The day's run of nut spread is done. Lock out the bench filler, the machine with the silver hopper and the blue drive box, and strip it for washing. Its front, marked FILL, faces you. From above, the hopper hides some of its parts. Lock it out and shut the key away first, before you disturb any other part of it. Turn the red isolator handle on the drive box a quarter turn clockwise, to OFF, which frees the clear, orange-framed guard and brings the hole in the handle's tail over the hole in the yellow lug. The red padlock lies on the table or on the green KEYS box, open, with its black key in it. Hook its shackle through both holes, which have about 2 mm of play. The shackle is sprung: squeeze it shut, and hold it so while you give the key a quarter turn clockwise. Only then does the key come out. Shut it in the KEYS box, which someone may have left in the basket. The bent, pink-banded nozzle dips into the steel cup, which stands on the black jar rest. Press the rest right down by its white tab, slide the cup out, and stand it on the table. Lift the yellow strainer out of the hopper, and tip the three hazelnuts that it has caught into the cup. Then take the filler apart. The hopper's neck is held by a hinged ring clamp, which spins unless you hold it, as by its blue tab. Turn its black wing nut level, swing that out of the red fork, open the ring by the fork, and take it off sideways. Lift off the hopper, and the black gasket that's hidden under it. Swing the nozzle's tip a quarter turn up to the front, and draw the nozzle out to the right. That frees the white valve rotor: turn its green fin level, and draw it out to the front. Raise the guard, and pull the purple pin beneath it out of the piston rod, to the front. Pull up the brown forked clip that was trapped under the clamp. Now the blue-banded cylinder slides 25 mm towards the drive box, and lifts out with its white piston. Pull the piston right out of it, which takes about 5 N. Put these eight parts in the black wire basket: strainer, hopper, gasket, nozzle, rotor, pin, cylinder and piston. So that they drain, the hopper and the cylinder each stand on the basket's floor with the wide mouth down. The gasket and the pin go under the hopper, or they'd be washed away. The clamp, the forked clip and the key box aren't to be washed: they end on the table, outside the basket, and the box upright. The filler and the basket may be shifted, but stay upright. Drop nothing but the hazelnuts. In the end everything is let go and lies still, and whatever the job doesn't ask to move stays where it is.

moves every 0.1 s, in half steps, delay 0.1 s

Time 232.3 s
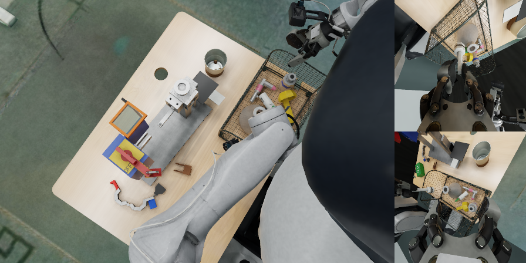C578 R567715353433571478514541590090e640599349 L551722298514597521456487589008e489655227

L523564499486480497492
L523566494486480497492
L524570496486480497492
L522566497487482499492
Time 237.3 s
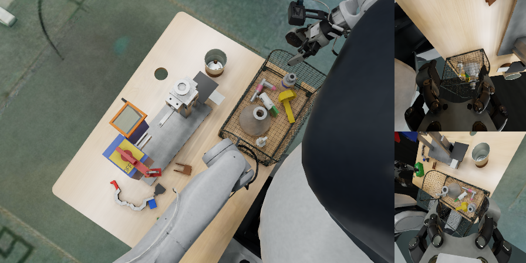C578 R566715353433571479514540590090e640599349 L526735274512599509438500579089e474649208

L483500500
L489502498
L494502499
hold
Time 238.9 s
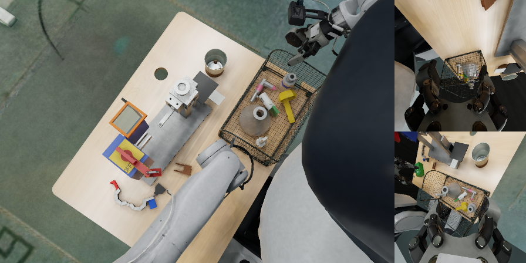C578 R566715353433571479514540590090e640599349 L524736274512599509438500578089e473647208

done
